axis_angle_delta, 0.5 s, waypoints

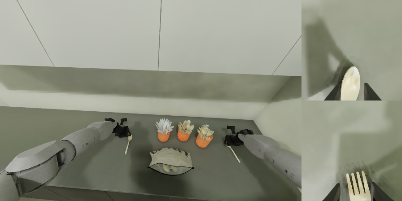R 629 -517 21, 34 1 -94, -1 -100 -2, 33. L 683 227 31, 17 -46 -87, -15 -88 44, 26. Base. Camera 155 59 864, 74 0 -67, 0 -100 0

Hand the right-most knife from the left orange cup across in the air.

right position: -0.1 -0.3 0.0; rotation: -0.65 -0.12 0.75 0.4; gripper: 3.4
left rotation: 0.94 0.16 0.29 0.3; gripper: 2.7
base: 0.0 0.0 0.0
